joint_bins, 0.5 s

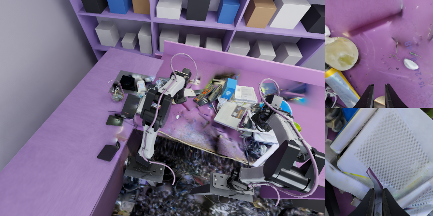R joints -14 85 59 -39 19 27, 320 -364 111, 31 -41 -86, -72 -69 7, 7. L joints -17 116 95 -62 0 45, 400 109 81, 13 -4 -99, -88 -47 -9, 11. Camera -121 114 831, 52 10 -85, 18 -98 0

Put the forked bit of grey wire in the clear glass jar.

84 137 123 172 108 86 0 117 144 128 138 128 127 28
